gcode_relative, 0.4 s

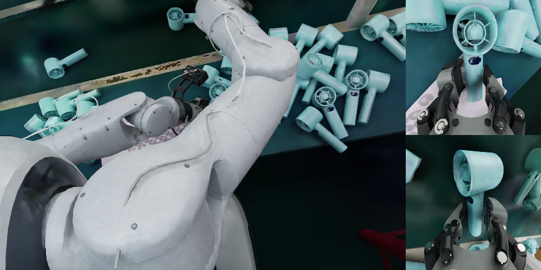R 589 -411 29, 54 -29 -79, 43 -71 55, 35. L 276 -262 31, 20 -51 -84, -61 -73 30, 31. Camera 12 -343 800, 24 14 -96, -15 -97 -18

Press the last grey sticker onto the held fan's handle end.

T1 G91 G1 X-3.6 Y3.7 Z7.7 A0.0 B-0.1 C0.0 S34.7
T2 G91 G1 X-0.1 Y0.2 Z4.4 A0.0 B0.0 C0.0 S9.3
